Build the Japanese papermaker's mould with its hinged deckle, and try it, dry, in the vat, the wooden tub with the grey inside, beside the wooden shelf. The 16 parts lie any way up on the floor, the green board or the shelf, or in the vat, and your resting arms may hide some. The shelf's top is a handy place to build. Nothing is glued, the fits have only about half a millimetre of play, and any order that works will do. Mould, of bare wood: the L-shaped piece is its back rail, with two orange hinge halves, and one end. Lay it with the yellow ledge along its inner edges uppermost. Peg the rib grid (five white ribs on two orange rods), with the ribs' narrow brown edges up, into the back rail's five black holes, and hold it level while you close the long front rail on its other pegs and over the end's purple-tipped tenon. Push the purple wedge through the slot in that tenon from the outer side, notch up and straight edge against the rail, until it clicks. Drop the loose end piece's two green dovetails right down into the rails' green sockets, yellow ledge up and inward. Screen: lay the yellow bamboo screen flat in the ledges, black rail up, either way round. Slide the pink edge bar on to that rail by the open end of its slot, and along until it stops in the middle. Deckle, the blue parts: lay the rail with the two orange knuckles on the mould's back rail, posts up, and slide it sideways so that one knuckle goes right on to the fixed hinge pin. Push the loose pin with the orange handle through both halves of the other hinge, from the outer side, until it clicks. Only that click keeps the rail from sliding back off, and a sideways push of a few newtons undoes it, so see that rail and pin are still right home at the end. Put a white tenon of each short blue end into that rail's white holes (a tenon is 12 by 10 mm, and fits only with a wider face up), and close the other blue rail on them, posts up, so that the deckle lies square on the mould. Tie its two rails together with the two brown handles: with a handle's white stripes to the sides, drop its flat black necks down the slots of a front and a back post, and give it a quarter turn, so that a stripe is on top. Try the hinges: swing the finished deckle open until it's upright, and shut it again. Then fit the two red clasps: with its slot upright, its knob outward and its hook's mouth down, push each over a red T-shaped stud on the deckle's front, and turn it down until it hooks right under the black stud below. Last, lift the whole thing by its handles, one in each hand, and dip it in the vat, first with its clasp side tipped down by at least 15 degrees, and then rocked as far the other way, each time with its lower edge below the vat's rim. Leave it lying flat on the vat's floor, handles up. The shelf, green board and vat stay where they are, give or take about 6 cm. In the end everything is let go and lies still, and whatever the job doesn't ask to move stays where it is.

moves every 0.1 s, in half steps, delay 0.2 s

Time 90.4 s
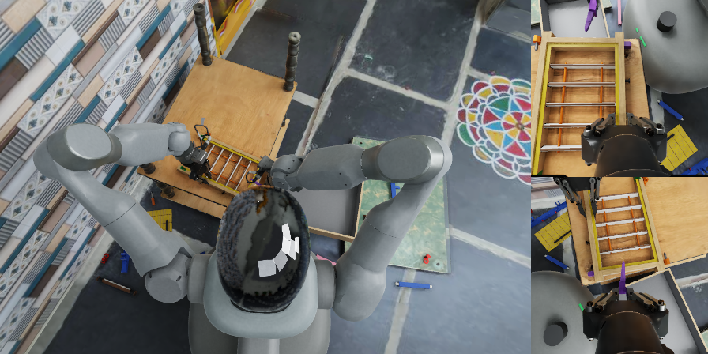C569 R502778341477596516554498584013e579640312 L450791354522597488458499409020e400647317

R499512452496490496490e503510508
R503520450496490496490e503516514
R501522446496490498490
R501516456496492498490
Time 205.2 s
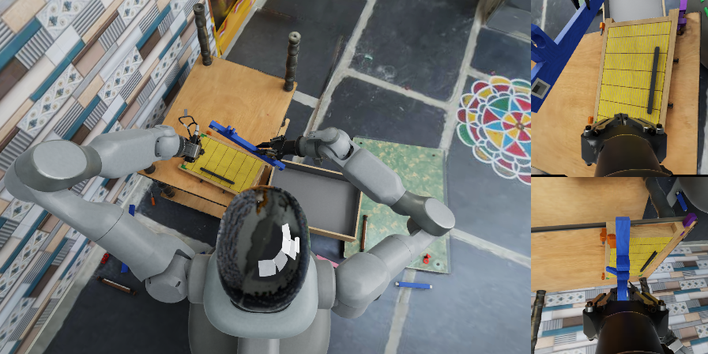C569 R492759376417552520470488405020e622724300 L445778380524591534474540412000e393642304

R453500521497500484490e460450567 L498538500
R461514521497500480490 L500510504e488514503
R462532532494506468490 L500498506e488508495
R440526536496506466490
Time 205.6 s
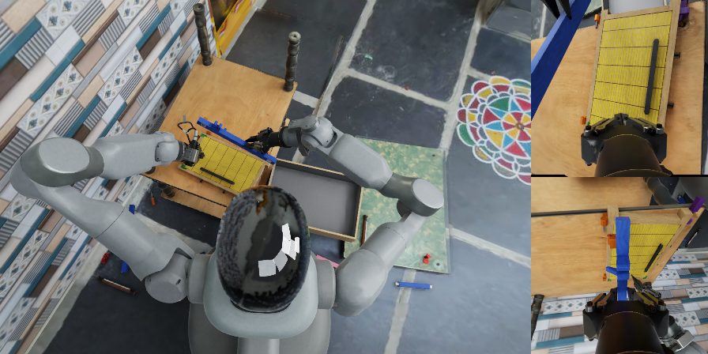C569 R485762381428566519465490407020e611714315 L444784381525590535474541412000e391646307

R446542532498504464490e401368580
R475542520498502476490
R485542515501502480490
R485544517501506480490e442460528
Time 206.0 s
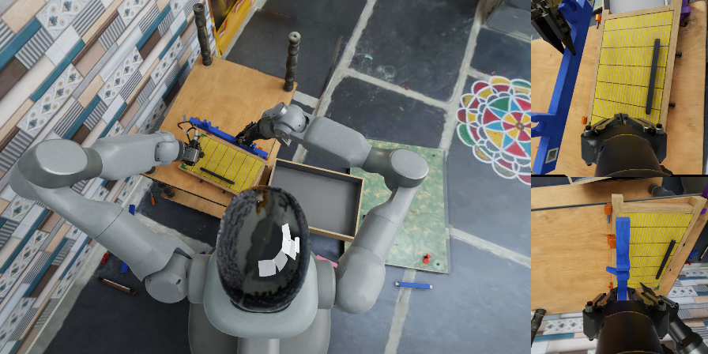C569 R473765387443579520461495408020e596697328 L444784381526590535475541412000e390647307

R477536515501504482490e436454526
R485530513501502486490
R497528510499502492490
R502524504e482472503
